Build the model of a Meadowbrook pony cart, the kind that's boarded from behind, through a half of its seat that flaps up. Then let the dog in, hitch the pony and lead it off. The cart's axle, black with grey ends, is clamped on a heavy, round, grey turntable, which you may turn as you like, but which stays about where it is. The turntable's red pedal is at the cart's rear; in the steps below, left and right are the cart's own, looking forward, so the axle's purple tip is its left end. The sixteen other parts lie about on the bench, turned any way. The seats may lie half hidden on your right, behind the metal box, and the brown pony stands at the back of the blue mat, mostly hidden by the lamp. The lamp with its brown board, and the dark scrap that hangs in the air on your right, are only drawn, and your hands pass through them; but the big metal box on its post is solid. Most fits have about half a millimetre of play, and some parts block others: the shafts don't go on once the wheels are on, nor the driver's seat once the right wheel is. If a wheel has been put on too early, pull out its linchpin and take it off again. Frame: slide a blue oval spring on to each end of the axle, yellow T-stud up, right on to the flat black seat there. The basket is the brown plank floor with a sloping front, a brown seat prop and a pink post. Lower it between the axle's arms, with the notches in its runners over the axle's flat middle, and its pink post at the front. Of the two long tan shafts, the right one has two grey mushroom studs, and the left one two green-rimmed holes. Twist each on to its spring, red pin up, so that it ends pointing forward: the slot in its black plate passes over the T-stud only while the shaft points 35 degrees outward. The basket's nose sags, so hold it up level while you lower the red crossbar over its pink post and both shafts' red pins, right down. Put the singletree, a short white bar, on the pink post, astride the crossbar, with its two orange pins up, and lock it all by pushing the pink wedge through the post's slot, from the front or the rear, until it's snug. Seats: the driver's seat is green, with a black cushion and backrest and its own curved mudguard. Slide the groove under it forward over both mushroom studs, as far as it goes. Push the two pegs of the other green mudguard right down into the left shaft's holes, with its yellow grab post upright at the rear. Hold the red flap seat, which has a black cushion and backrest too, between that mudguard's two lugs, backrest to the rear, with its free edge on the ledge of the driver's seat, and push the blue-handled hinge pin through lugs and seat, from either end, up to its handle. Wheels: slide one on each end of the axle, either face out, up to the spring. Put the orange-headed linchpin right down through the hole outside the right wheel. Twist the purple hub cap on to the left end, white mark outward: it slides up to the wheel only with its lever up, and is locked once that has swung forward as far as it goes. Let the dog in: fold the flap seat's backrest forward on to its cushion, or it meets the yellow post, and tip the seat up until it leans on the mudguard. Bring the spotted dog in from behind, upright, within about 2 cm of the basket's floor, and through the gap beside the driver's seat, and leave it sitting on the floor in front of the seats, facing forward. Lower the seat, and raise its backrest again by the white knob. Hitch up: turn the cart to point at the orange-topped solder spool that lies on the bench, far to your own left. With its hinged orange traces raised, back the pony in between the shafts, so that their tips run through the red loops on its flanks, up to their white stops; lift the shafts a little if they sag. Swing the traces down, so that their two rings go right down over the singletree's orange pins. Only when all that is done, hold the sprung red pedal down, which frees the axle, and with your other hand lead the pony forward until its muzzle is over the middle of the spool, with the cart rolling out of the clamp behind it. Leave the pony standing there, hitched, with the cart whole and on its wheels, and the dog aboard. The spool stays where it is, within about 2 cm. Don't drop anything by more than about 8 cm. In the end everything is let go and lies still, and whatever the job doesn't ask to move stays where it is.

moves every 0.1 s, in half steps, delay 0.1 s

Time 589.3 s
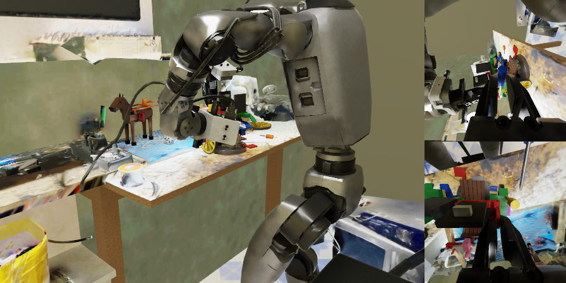C517 R502545472508599490418501442005e539484493 L511550446557523579478597488012e500500394

R502498511
R502496509
R502494509
R500492508
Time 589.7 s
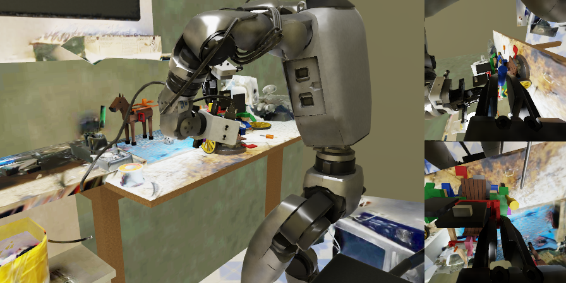C517 R502544473508599491418502443005e539484493 L511550446557523579478597488012e500500394

R501494504
R500496502
hold
hold
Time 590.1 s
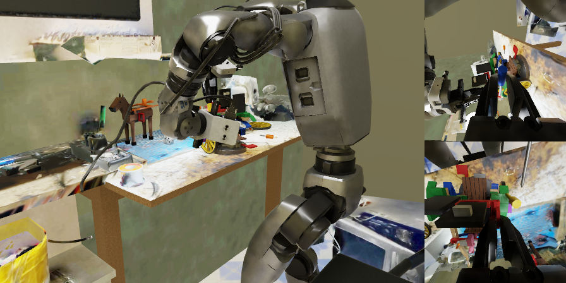C517 R502543473508599492418502443005e539483493 L511550446557523579478597488012e500500394

hold
R499500504
R499500504
R499502504
R502504502
R502506502
R502508502
R502508502
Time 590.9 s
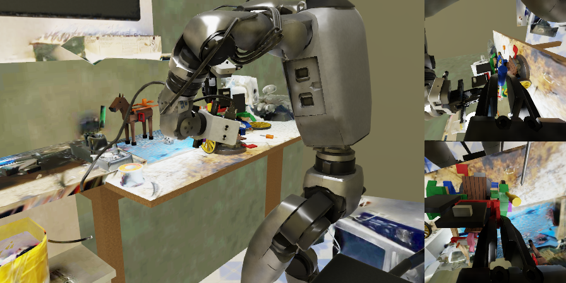C517 R501543474508599492418502443005e539484494 L511550446557523579478597488012e500500394

R502508502
R502508502
R502506502
R502506502
R502506502
R502506502
R502506502
R502504502
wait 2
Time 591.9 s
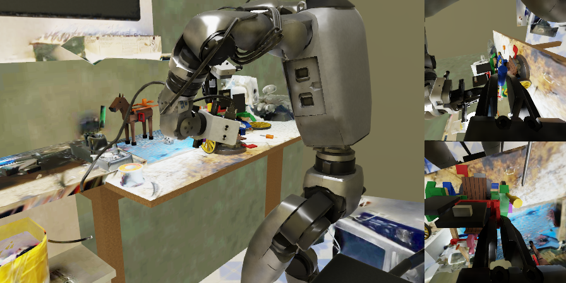C517 R502544474508599491418502443005e539484494 L511549446557523579478597488012e500500394

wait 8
R500502500
R500502498
R500504498
hold
R500504500
